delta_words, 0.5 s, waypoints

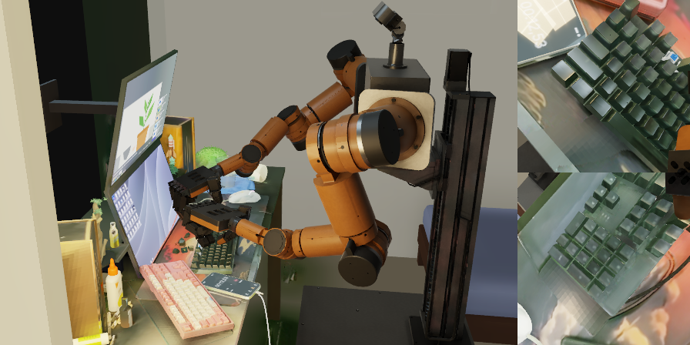R -208 839 1813, 25 95 -17, 96 -27 -10, 34, tips -95 -78 145, -93 -111 149, -69 -127 146, -37 -90 42, -19 -109 34. L -149 838 1657, -8 98 18, -99 -10 9, 16, tips -96 82 141, -83 95 138, -58 109 134, -37 91 43, -18 109 35. Camera 873, 0 34 94, 100 0 0

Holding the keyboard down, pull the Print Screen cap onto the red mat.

R down 3 close 1t500500500i499499500m500500500r500500500l500500500 L down 1 close 1t500500500i500500500m500500500r500500499l500500499
